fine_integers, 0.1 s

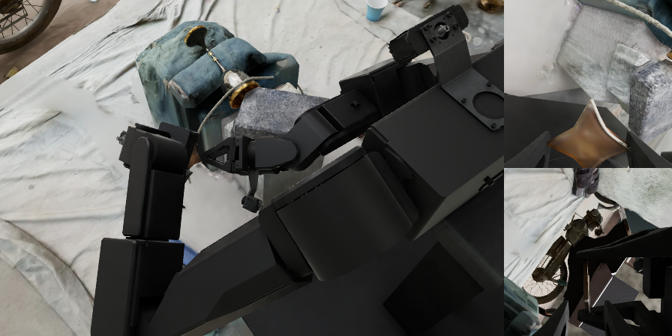R 324 195 371, 67 66 -34, -11 54 84, 26. L 352 222 361, 13 -54 -83, 48 -70 53, 55. Camera -128 414 1155, 42 -30 -86, -58 -82 0
32360,19474,37137,3300,21005,12091,2640,35223,22190,36140,24570,6823,-348,5514

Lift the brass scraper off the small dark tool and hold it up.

33553,20720,36333,3328,21031,11989,2656,35243,22214,36146,24570,6823,-348,4859
